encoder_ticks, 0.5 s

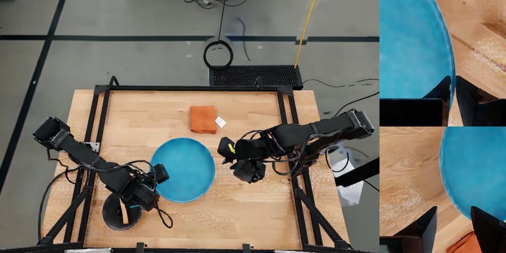R joints 15 79 73 -52 4 -54, -73 -123 220, -6 52 -85, 40 79 46, 32. L joints -32 95 75 -61 -18 30, -127 155 139, 19 -29 -94, -45 82 -34, 4. Camera -289 10 1029, 41 1 -91, 1 -100 0
2218,2950,2883,1451,2092,1429,32,1686,3133,2903,1350,1841,2393,4

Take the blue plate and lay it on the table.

2185,2859,2826,1477,2050,1439,32,1686,3133,2903,1350,1841,2393,0
